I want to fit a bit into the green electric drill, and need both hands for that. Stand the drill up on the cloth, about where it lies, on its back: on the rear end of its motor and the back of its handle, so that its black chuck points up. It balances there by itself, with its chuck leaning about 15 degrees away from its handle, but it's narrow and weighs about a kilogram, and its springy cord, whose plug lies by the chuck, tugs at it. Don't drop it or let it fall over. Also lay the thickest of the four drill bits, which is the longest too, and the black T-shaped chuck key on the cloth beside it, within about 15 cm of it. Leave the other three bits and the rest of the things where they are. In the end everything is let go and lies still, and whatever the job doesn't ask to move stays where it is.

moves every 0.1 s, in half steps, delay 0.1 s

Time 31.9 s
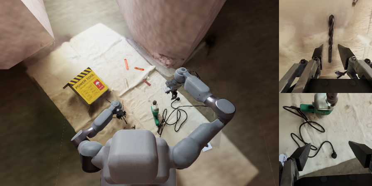C573 R559820341488597478467517593079e614716287 L459883303510598482586500550031e399777249

L501508502e487488521
L494502502
hold
hold
hold
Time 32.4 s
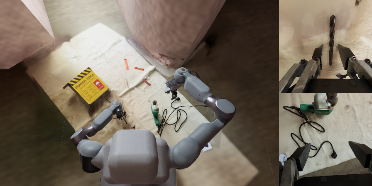C573 R559820341488597478467517593079e614716287 L459884303510598482586501550031e398776251

hold
L500500500500502500469
L500500500500502500469
L501500502500500500481
L500500500500500500493
L500500500500500500493
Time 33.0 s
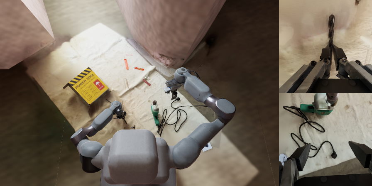C573 R559820341488597478467517593079e614716287 L459884302510598482587501550008e398776252

L500500500500500500493
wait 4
L504484499
L509468499
L533452499502504496493
L555444497503508493493e492490517
L595458492506514487493e509498525
L617476491507522486493
